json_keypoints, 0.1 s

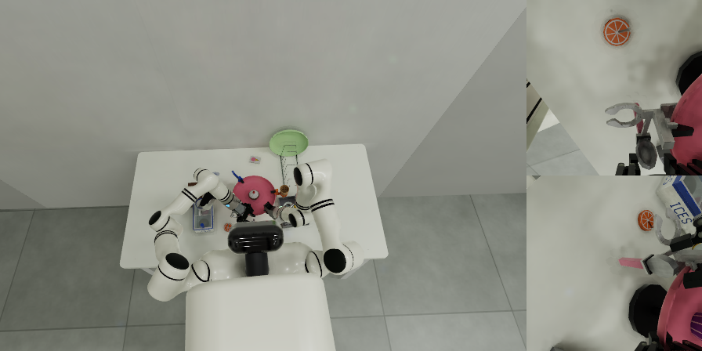R 323 -58 115, 43 32 -84, 67 51 54, 6. L 281 18 147, -20 -44 -87, 89 -45 2, 32. Camera -187 -10 1438, 46 -3 -89, -9 -100 -1
{"right": {"points": [271.1, -96.8, 216.3, 314.3, -65.2, 108.1, 331.8, -51.8, 122.1]}, "left": {"points": [304.8, 71.0, 251.7, 303.9, 6.3, 147.4, 257.7, 29.6, 146.2]}}

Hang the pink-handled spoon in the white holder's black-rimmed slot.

{"right": {"points": [271.2, -96.9, 216.3, 316.5, -63.7, 109.8, 329.9, -53.4, 120.5]}, "left": {"points": [304.8, 70.8, 251.8, 303.7, 6.4, 147.3, 257.9, 29.5, 146.2]}}
